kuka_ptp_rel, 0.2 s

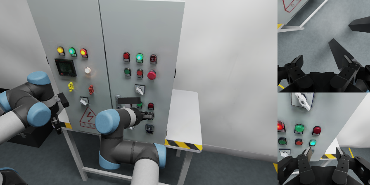R joints -177 -122 133 -154 -111 -7, 399 -181 389, 76 -31 -56, -15 -94 31, 54. L joints -204 -117 117 -88 -90 18, 320 252 291, -3 0 -100, -68 -74 2, 85. Camera -175 -277 965, 77 17 -61, 21 -98 -1

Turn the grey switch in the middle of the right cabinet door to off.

R: PTP_REL {A1 0.91, A2 1.19, A3 1.57, A4 -7.28, A5 -0.28, A6 -4.58}
R: GRIP(52.7)
